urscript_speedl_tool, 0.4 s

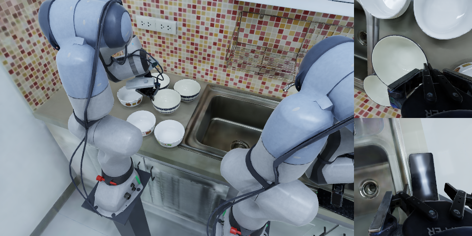R 602 852 392, 30 93 -21, -55 -2 -84, 88. L -134 810 908, 21 98 -1, -97 21 9, 4. Camera 903, -1 73 69, 100 1 0

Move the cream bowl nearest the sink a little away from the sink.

speedl(in_tool([0.016, 0.005, 0.025, 0.04, 0.03, -0.13]), a=5) # right
rq_move(0) # right
speedl(in_tool([-0.007, 0.027, -0.002, -0.01, 0.00, 0.01]), a=5) # left
rq_move(255) # left
